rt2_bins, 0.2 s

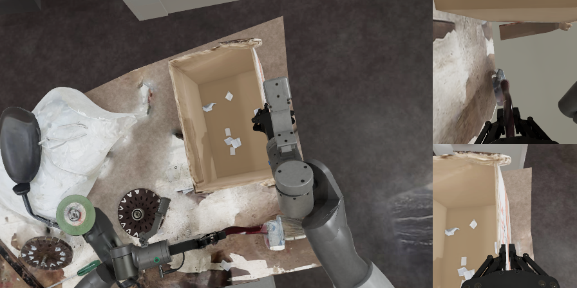R 528 -342 180, 70 -1 -72, -2 -100 0, 5. L 246 -160 75, 6 -98 -19, 3 -19 98, 13. Camera 401 -294 875, 10 12 -99, -20 -97 -14

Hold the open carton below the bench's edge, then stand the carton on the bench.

0 128 128 127 128 128 128 255 128 128 128 128 128 128 255
